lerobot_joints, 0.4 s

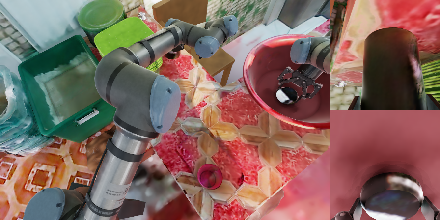R joints -81 -126 -88 -76 108 40, 582 -347 218, -38 26 -89, -57 -82 1, 81. L joints -111 -149 -53 -76 148 80, 786 186 284, 23 82 -53, -96 27 0, 87. Camera 87 8 964, 42 18 -89, 19 -98 -10
{"right_j1.pos": -81.3, "right_j2.pos": -126.4, "right_j3.pos": -87.7, "right_j4.pos": -76.4, "right_j5.pos": 108.3, "right_j6.pos": 40.1, "right_grip.pos": 93, "left_j1.pos": -110.8, "left_j2.pos": -149.2, "left_j3.pos": -53.3, "left_j4.pos": -75.7, "left_j5.pos": 148.1, "left_j6.pos": 80.3, "left_grip.pos": 100}

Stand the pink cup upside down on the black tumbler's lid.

{"right_j1.pos": -77.8, "right_j2.pos": -118.2, "right_j3.pos": -82.6, "right_j4.pos": -83.5, "right_j5.pos": 108.6, "right_j6.pos": 54.2, "right_grip.pos": 48, "left_j1.pos": -114.1, "left_j2.pos": -141.3, "left_j3.pos": -55.3, "left_j4.pos": -83.3, "left_j5.pos": 144.5, "left_j6.pos": 79.1, "left_grip.pos": 95}
